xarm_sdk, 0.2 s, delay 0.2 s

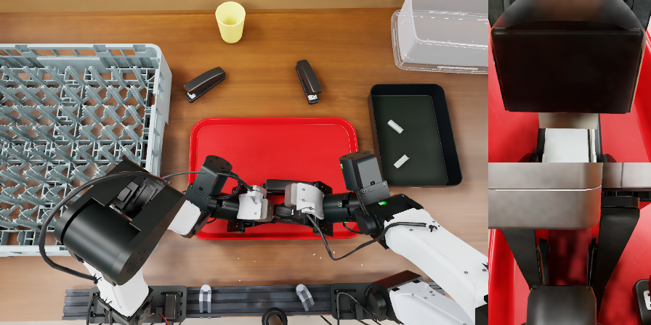R 180 -63 76, 5 79 -62, 99 -10 -4, 26. L 184 -31 16, -11 -88 -46, -99 11 1, 29. Camera 64 30 785, 31 0 -95, -2 -100 0
right.set_servo_cartesian([180.4, -63.2, 75.7, -176.2, -51.9, 81.5])
right.set_gripper_position(238)
left.set_servo_cartesian([183.6, -30.7, 16.4, 178.3, -62.5, -95.0])
left.set_gripper_position(260)

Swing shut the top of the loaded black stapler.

right.set_servo_cartesian([188.2, -56.5, 61.2, -177.9, -51.3, 81.9])
right.set_gripper_position(224)
left.set_servo_cartesian([186.8, -30.5, 15.6, 179.7, -61.9, -96.0])
left.set_gripper_position(0)
